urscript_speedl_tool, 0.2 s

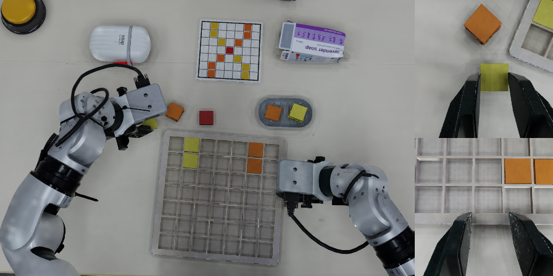R 115 846 75, -60 80 5, 8 0 100, 34. L -125 829 182, 42 90 11, 29 -2 -96, 24. Camera 864, -2 98 18, 100 2 0

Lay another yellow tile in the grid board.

speedl(in_tool([0.000, -0.002, 0.000, 0.00, 0.00, 0.00]), a=5) # right
rq_move(150) # right
speedl(in_tool([0.116, 0.230, 0.065, -0.46, 0.11, 0.60]), a=5) # left
rq_move(211) # left
